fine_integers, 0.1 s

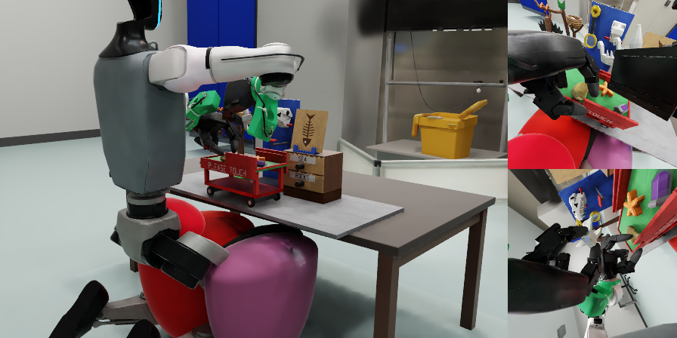R 277 -32 229, 71 51 -49, -67 70 -25, 25, tips 4 70 132, 2 104 125, -42 41 60. L 242 8 145, 6 -52 -85, -98 15 -15, 25, tips 5 -70 129, 0 -104 126, -42 -40 59. Camera -521 -933 352, 66 72 -20, 74 -67 0
27711,-3166,22868,-9144,18769,2043,2494,427,7005,13170,164,10410,12538,-4217,4132,5970,24225,784,14463,17598,-21297,6536,2544,464,-6979,12909,36,-10429,12561,-4232,-4044,5903

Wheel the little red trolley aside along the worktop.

27708,-3169,22855,-9145,18783,2040,0,426,7005,13169,154,10442,12548,-4217,4132,5969,24440,541,13935,17648,-21318,6614,2172,463,-6973,12911,36,-10430,12561,-4232,-4044,5901
